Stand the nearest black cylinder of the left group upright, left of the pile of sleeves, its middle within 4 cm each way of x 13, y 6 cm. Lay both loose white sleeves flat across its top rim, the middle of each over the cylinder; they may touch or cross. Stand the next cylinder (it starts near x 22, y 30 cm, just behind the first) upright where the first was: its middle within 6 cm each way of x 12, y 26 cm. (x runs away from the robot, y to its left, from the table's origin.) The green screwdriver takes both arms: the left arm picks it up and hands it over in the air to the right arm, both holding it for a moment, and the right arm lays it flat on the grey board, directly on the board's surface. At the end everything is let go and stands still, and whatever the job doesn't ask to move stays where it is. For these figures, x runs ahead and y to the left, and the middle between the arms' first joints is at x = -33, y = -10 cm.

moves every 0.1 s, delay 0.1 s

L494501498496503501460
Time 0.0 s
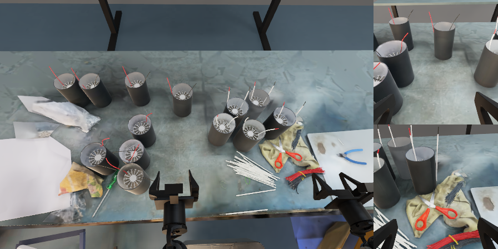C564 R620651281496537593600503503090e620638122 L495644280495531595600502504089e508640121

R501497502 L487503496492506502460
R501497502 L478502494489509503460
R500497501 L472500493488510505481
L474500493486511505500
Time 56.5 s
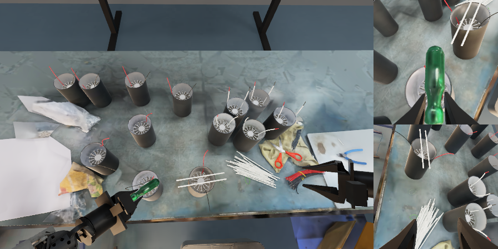C564 R583626273423559524497459591045e672634171 L472645264555564554555521419021e406526177

L536498502503507501490
L536500501502506501490
L537500500501506501490
L529501499501505500490
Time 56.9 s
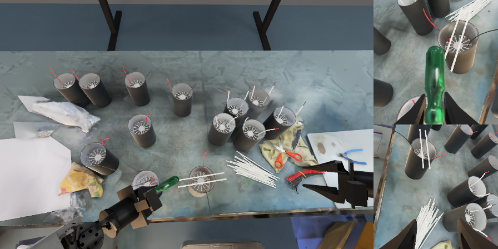C564 R583626273423559524497459591045e672634171 L487643267558563551547526415021e404537174

L520503497
L511504497500501501490
L509503498501501500490
L511501500502501500490
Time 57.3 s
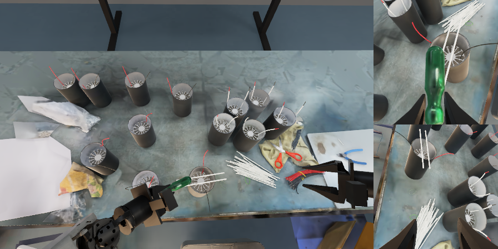C564 R583626273423559524497459591045e672634171 L494643266560564548542526413021e404555165

L513497505
L518493508503503501490
L518490510504503501490
L521490512504504501490
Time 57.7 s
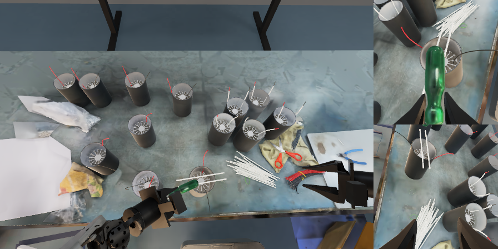C564 R583626273423559524497459591045e672634171 L500644266561564547540526412021e407570158

L518492508503503500490
L523493508503504500490
L517494507503503501490
L523493509504504502490
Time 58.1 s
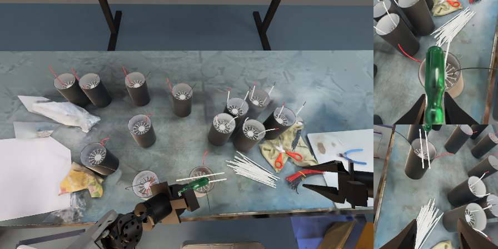C564 R583626273423559524497459591045e672634171 L508643267563563545535528411021e411581158

L530492510505504502490
L537491510504506501490
L540488510504506500490
L537488512505505501490
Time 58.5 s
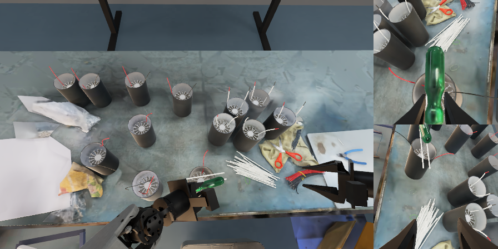C564 R583626273423559524497459591045e672634171 L520642269565564541528530409021e417593162

L536489512505505501490
L536490511505506501490
L536491511504506502490e525531522
L535491512504505502490e526530523
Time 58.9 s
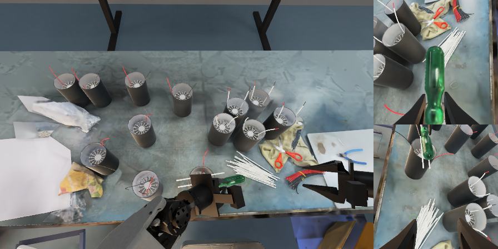C564 R583626273423559524497459591045e672634171 L534640271568563538519535408021e424605170

L537490512504505501490
L536492510504505501490
L521494509503503501490
L518493509503502501490
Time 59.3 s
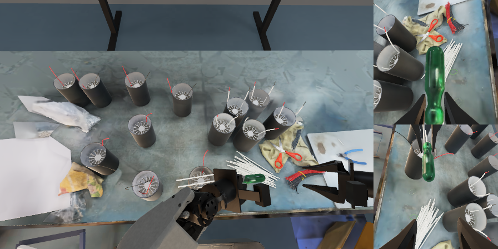C564 R583626273423559524497459591045e672634171 L549637273570563534511538408021e433614179

L517496508503503502490
L519497508503503501490
L515495507503502500490
L510497506
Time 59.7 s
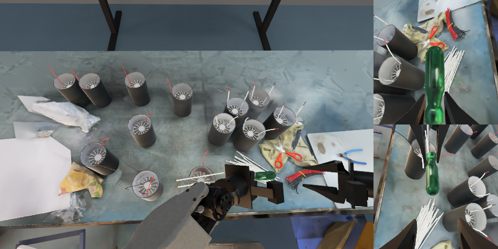C564 R583626273423559524497459591045e672634171 L555636275571563533507540409021e437617184

L509498506502501501490
L508499506
L508498505502501501490
L507499504
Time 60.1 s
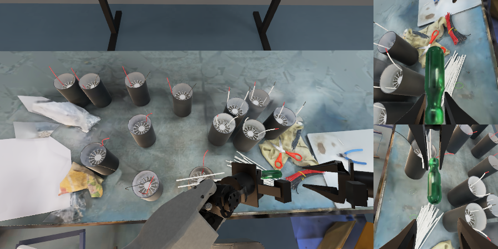C564 R583626273423559524497459591045e672634171 L559635276571562532505541409021e440619187

L506499505501501502490
L506499505
L504498506
L502498505
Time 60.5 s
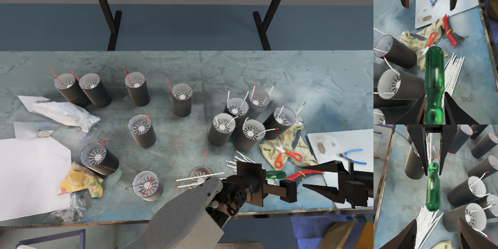C564 R583626273423559524497459591045e672634171 L562635276571563530503541409021e442620189

L500500504
L499501503
L498501504
L499500504
L499500504
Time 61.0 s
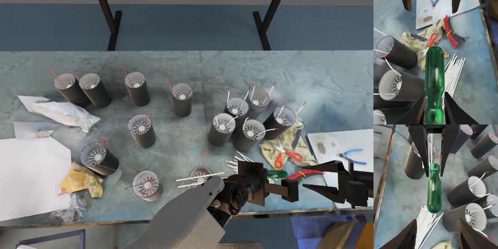C564 R583626273423559524497459591045e672634171 L562635276571563531503541409021e442620190

L499500502
hold
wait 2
R492508503
R484516507
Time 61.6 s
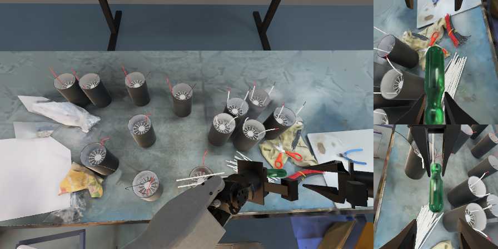C564 R582626273423559524497459591045e671634171 L562635277571563531503542409021e442620190

R486513505
R488510507
R489509508
R487511508
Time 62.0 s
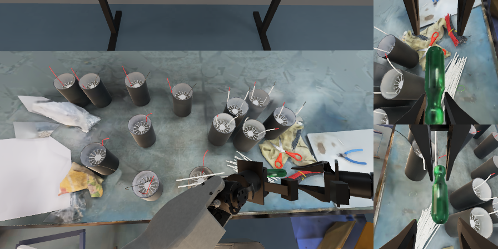C564 R577631274423559523496459591045e669636172 L562635277571563531503542409021e442620190

R488510506
R493505504
R495504504
R495504504
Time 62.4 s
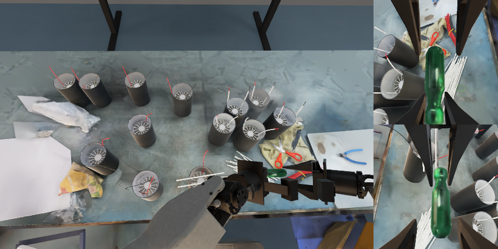C564 R574634275423559523496459591045e666637174 L562635277571563532503542409021e442620190

R493505504
R492505503
R493505504
R494505504
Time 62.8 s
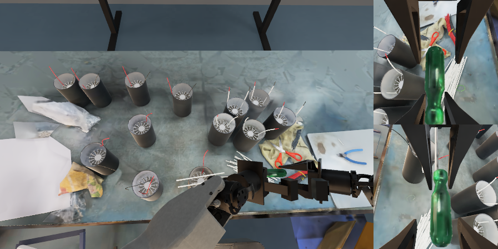C564 R571636276423559523496459591045e665638174 L562635277571563532503542409021e442620190

R496503504501500501460
R498501502501500501460
R499501502500500500470
R499501500500500500478
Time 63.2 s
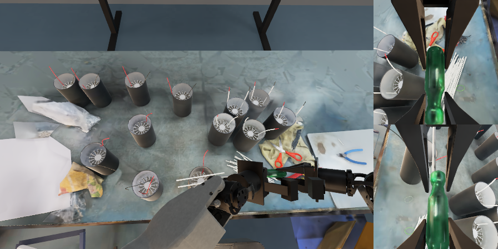C564 R570637277422558524497458591024e664638174 L562635277571564531503542409021e442620190

R500501500500500500478
R500501500500500500478
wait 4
L500500500501501500526
L500500500501501500526
L500500500500500500522
L500500499500500500505
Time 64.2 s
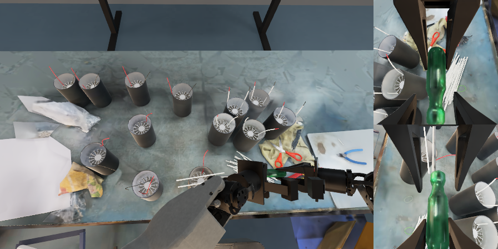C564 R570637277422558524497458591024e664638175 L562635277571563532503542409043e442620190

hold
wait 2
L496490495
L492479490
L481467485
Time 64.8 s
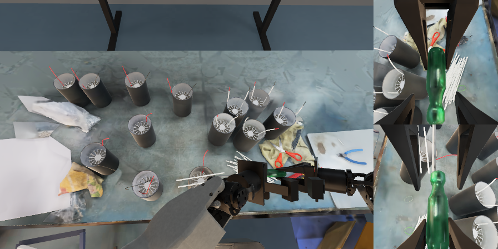C564 R570637277422558524497458591024e664638175 L562633276570563533503543410045e441619190

L473463482
L471471482
L474480485
L486492490
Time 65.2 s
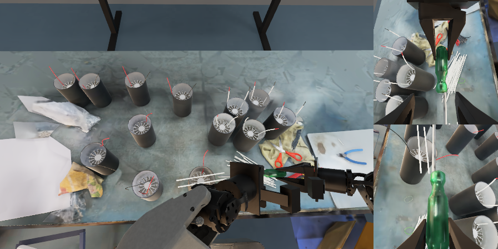C564 R570637277422558524497458591024e664638175 L552619271570562534504545411045e433612186

L496500493
L502501496
L503501496
L502500497
L502500497
L502500497
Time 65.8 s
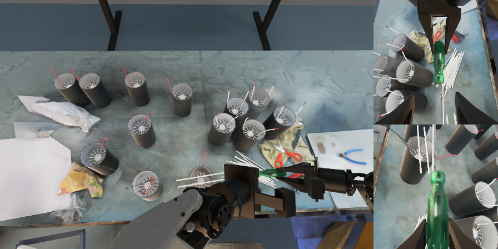C564 R570637277422558524497458591024e664638175 L549618270570563533503544410045e430609184

L501500498
hold
hold
hold
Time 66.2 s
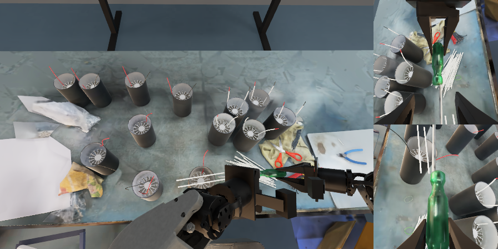C564 R571637277422558524497458591024e664638174 L549618269570563533503543410045e430609184

R503504501499501500490e501500499
R515513505496502499490e504498498
R532527510493504499490e509496495
R552540515490506499490e515493491
R569550514488507498490e520490488
R585556511486509498490e524487486
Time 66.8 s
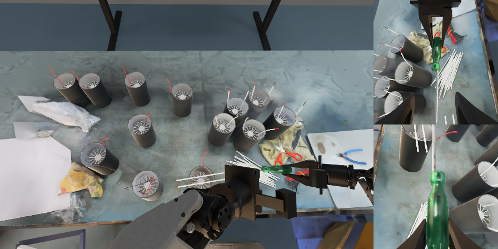C564 R587649283424561522503469595024e668636172 L549618269570563533503543410045e430609184

R599556508486511499490e526485485
R609554502486512500490e527483484
R618550496487514501490e528481484
R621542490488515502490e528480485
